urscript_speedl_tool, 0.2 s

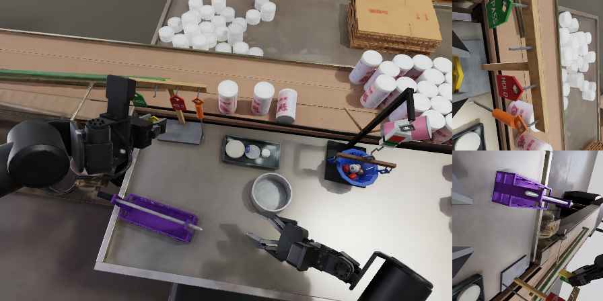R 77 655 99, -79 41 46, 36 -30 88, 48. L -187 560 350, 26 68 68, 95 -4 -32, 40. Camera 785, 0 90 43, 100 0 0

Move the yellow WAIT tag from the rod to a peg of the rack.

speedl(in_tool([0.076, -0.144, 0.175, 0.43, 0.20, 0.60]), a=5) # right
rq_move(140) # right
speedl(in_tool([0.073, -0.088, 0.061, 0.40, 0.00, -0.43]), a=5) # left
rq_move(255) # left
